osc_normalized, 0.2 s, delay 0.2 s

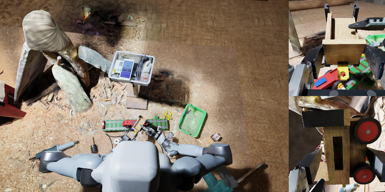R 328 -4 287, 57 82 0, 28 -19 -94, 66. L 290 48 305, 81 -57 -17, -58 -82 0, 57. Camera 25 -30 1568, 40 1 -92, 3 -100 0

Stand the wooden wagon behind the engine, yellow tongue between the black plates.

[-0.022, -0.030, -0.006, -0.006, 0.006, -0.001, -0.37, 0.000, 0.000, 0.000, 0.000, 0.000, 0.000, 0.69]
